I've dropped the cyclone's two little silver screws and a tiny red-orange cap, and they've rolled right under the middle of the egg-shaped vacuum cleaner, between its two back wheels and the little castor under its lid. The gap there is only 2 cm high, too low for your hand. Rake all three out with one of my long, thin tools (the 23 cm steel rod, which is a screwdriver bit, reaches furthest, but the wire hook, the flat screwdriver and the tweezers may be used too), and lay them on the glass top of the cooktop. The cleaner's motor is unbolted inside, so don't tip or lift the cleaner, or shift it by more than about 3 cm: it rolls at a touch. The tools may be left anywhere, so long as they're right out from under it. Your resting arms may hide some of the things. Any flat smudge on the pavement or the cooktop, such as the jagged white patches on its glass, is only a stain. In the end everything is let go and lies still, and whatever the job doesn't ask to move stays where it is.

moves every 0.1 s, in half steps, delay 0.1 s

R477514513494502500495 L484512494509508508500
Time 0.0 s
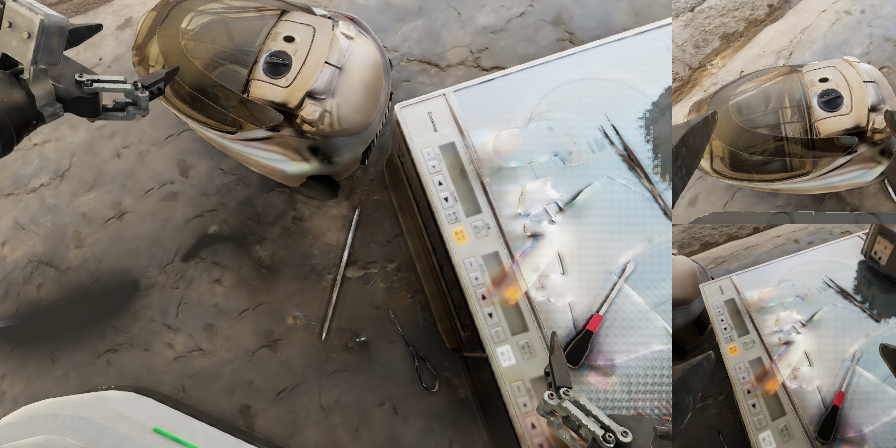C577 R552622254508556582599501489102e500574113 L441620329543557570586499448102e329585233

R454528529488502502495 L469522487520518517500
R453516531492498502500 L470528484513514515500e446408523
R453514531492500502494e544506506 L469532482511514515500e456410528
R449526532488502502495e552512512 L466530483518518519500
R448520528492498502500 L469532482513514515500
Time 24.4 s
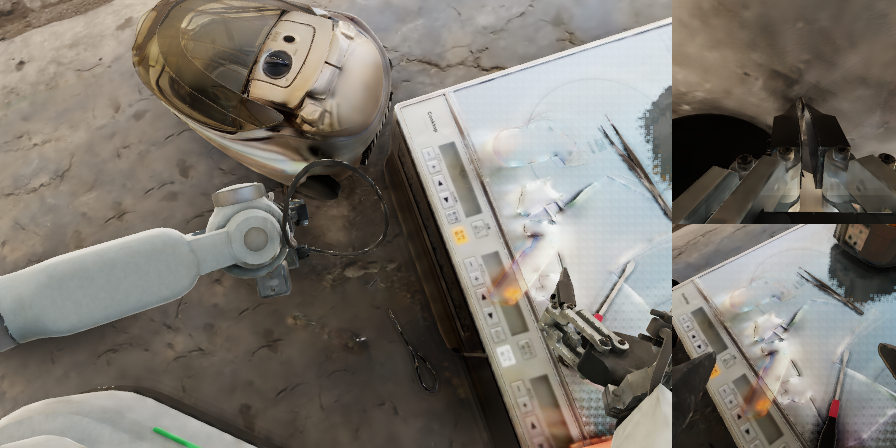C577 R555623265521567571596499472101e573512152 L465715309501593537402509480006e385618249

L495502485491472498495
L488500483491470498495
L483502478489470499495
L464504471490478501495e482496503
L451502469490486501495e461492510
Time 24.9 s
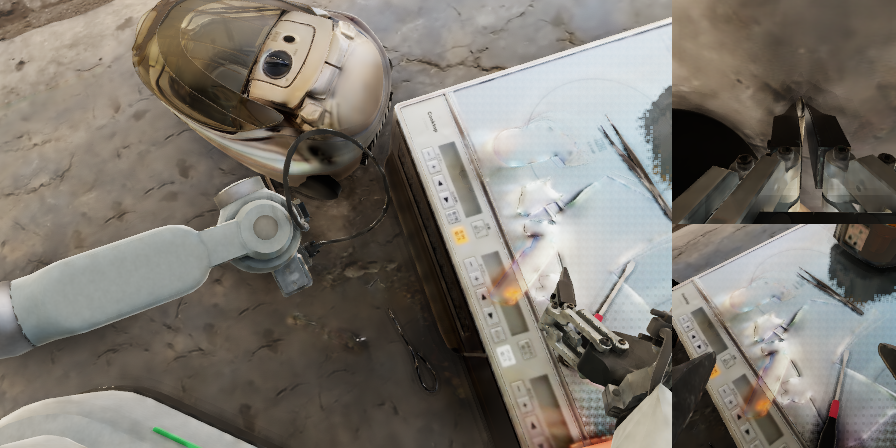C577 R555623265521567571596499472101e573512152 L463716304494596529411508455006e388619248

L437500471490492503495
L439498471490494503495
L440498468490494501495
L438498469492494500495
L436498469492496500495e437482498
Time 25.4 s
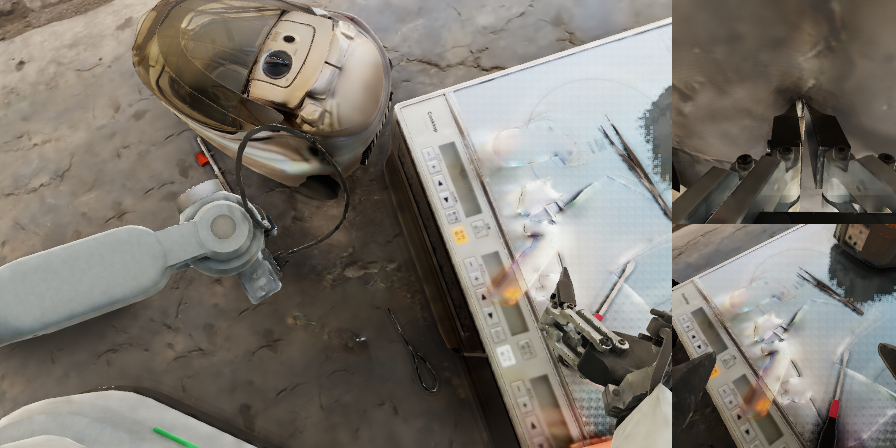C577 R555623265521567571596499472101e573512152 L449716296491597520415503448006e377617247

L438498469493498498495e434476501
L462498484
L469498482496502499495
L471496480
L459498481496500499495
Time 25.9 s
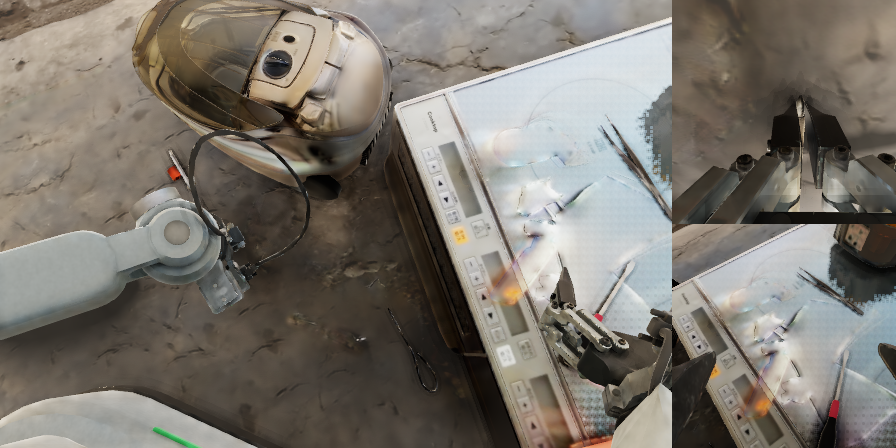C577 R555623265521567571596499472101e573512152 L438716291491598516415501447006e366613246

L478500488
L483498493
L483498491498500499495
L478498490e476486509
L484498494e479486513
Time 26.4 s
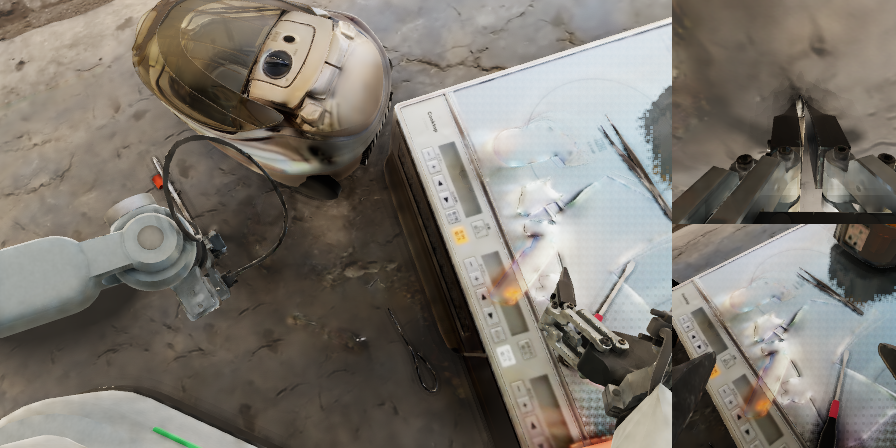C577 R555623265521567571596499472101e573512152 L431716287492599514415500447006e360611244

L486498496498502499495
L491498497
L488498495
L488500493
L490498495
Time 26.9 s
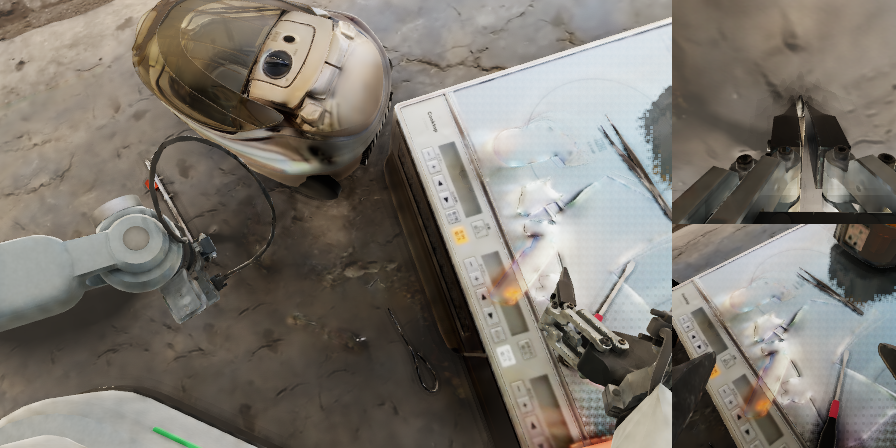C577 R555623265521567571596499472101e573512152 L428716286493599512415500447006e356608246

L495498497
hold
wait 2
L510492505500496500495
L519484509500494500495
L545488518499488498495
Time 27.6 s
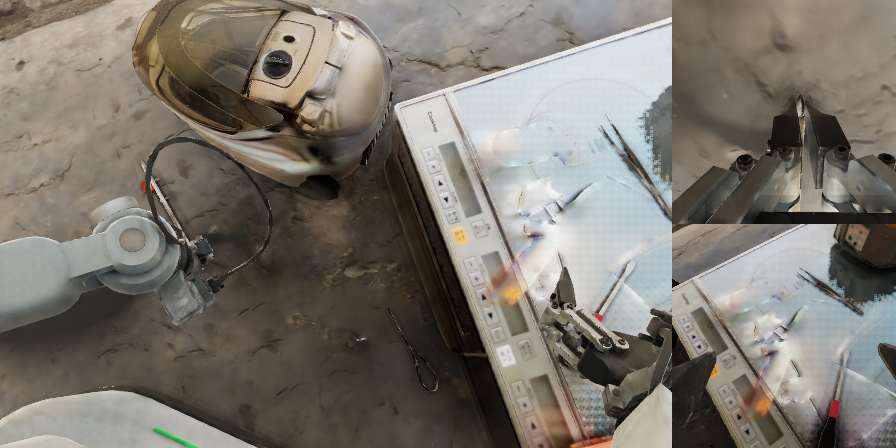C577 R555623265521567571596499472101e573512152 L428716286492599512416500446006e357609246

L564496524499484498495
L561506523500484500495
L546512521500488500495e550516527
L521510514500494500515e523504522
L505504509501498502515
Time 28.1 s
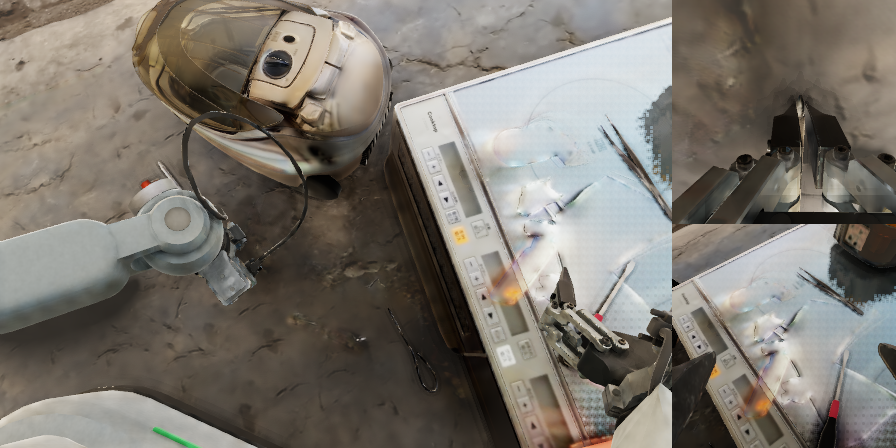C577 R555623265521567571596499472101e573512152 L441716290492599510423500437006e367613248

L501502502501500502513
hold
hold
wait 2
L498454501
L498408501
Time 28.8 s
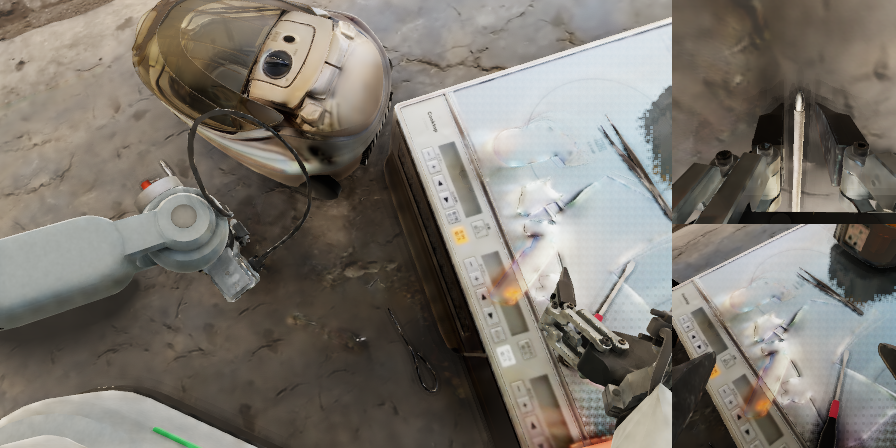C577 R555623265521567571596499472101e573512152 L440714290490599510423499436020e367612250

L494412514502490493506
L486440523500478487506e455474516
L468470520498470488506e452474506
L466482527500466487500
L467492523498464486500
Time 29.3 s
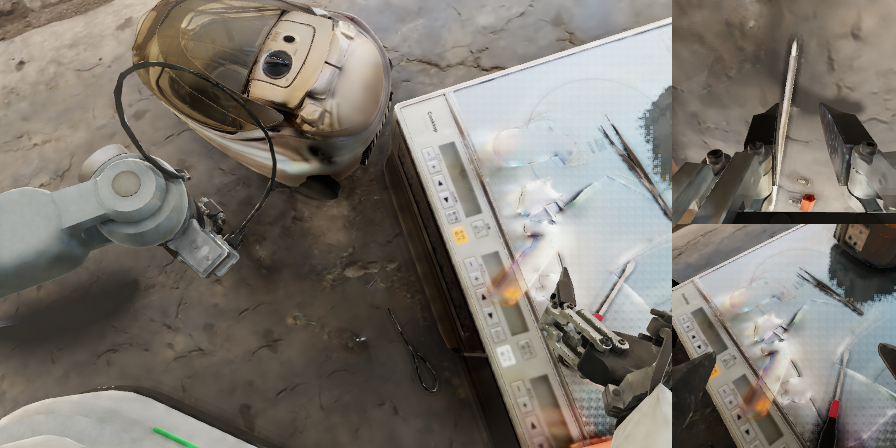C577 R555623265521567571596499472101e573512152 L436700294496600509434504425026e359608251

L459498525498464486500
L458498527498462486500
L456498526498462486500
L456500528498464486505
L456500526498464488505
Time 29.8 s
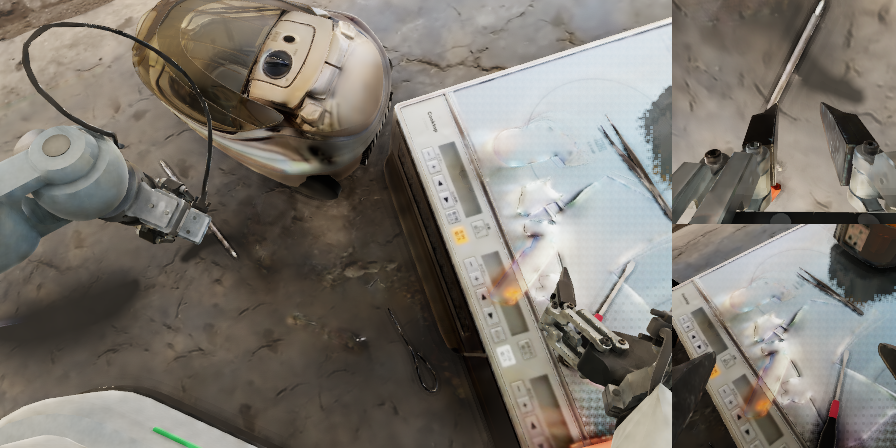C577 R555623265521567571596499472101e573512152 L428700300507600507463509408028e351606243

L454500527498462488505
L454502527497462489500e502508443
L454502527496462487500e511512440
L458502525498462486500
L454502527498462488500
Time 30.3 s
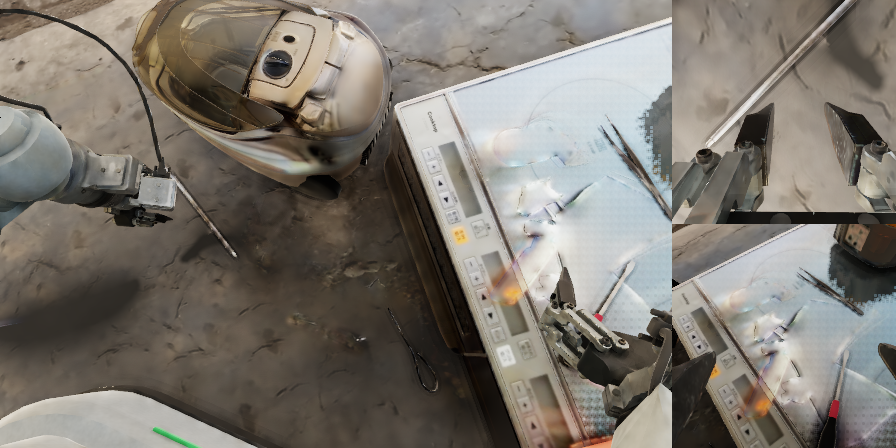C577 R555623265521567571596499472101e573512152 L418700307517598508495509401033e351607232

L457502524496462487500
L456502526496462487500e526514455
L454502527498462486500e535518456
L461502522498464486506
L462502520497470490506
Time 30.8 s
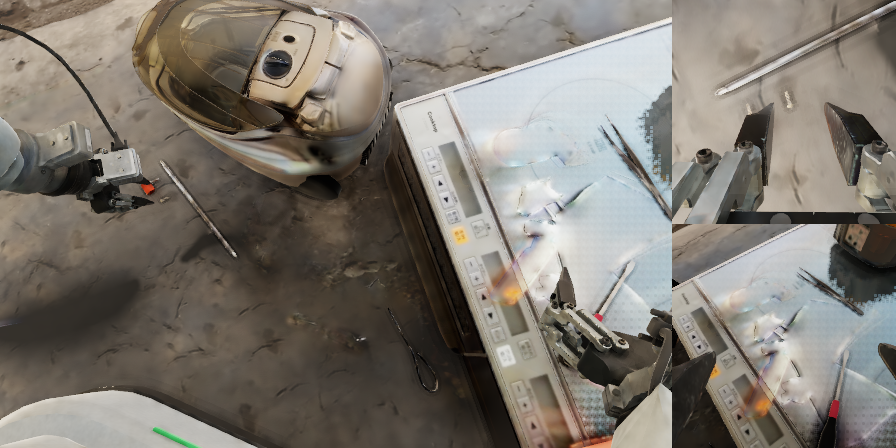C577 R555623265521567571596499472101e573512152 L408700314526595514531505405035e356609222

L470502518498476492500
L482502510499486496500e526512484
L485502505499488496500e530514482
L492500507500488494500
L485498513501488496500
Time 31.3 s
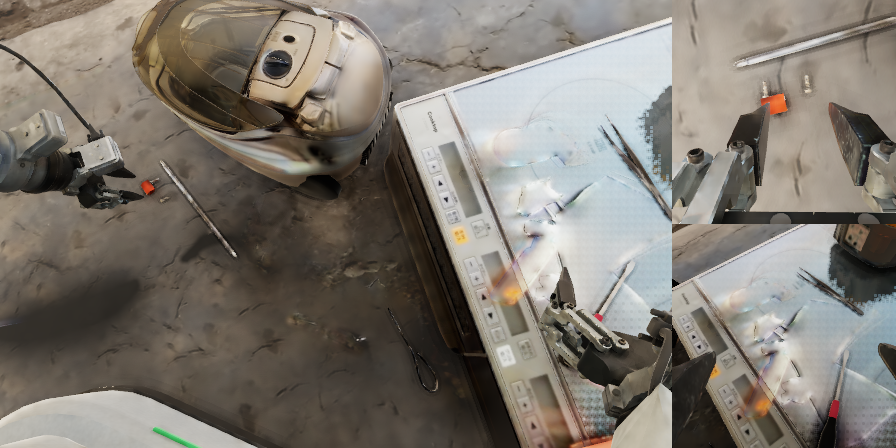C577 R555623265521567571596499472101e573512152 L404700316529594516543502410039e361612218

L486500508499488496500
L486500508499488496500
L486500510498488494500e525510492
L492500507499492496500e521508494
L495500504
